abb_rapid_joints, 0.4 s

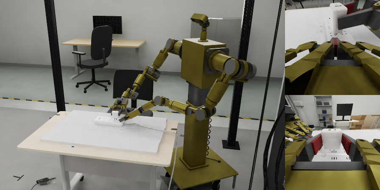R joints -71 61 -152 67 -4 30 -146, 599 -152 83, 52 84 -16, 85 -52 -1, 47. L joints -105 -107 150 -70 18 40 -28, 569 -106 48, 59 -57 -57, -69 -72 0, 0. Camera 1030 1617 890, -32 -88 -34, -94 34 0
T_ROB_R: MoveAbsJ [-71.2,61.2,-151.9,67.3,-3.8,29.8,-145.9], vmax, fine, tool0;
T_ROB_R: g_MoveTo 46.7;
T_ROB_L: MoveAbsJ [-104.7,-107.2,150.3,-69.8,18.5,40.2,-28.1], vmax, fine, tool0;
T_ROB_L: g_MoveTo 0.0;

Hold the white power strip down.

T_ROB_R: MoveAbsJ [-71.4,61.5,-151.1,67.2,-5.2,29.8,-144.9], vmax, fine, tool0;
T_ROB_R: g_MoveTo 28.3;
T_ROB_L: MoveAbsJ [-105.1,-107.3,150.4,-69.8,17.5,41.2,-28.0], vmax, fine, tool0;
